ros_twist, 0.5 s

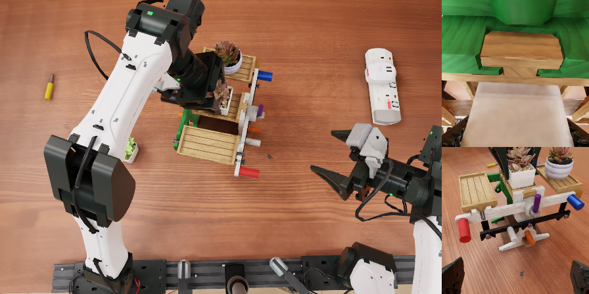R 212 -171 237, 51 76 -41, 83 -56 1, 75. L 346 22 191, -12 -49 -86, 97 -23 -1, 50. Camera 27 19 880, 30 0 -95, -3 -100 -1

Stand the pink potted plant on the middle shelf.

right_twist: {linear: {x: 0.000, y: 0.000, z: 0.000}, angular: {x: 0.00, y: 0.00, z: 0.00}}
right_gripper: {position: 0.075}
left_twist: {linear: {x: 0.000, y: -0.002, z: 0.003}, angular: {x: -0.01, y: -0.01, z: 0.00}}
left_gripper: {position: 0.074}
